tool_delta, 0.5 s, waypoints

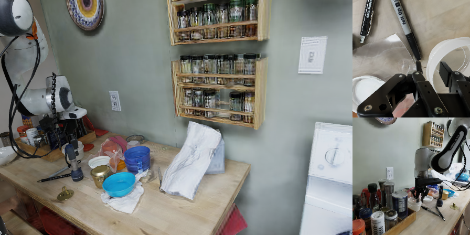R -502 467 919, 0 100 0, -57 0 82, 33. Camera 517, -3 34 94, 100 8 0

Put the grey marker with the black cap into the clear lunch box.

R515488440499498498499
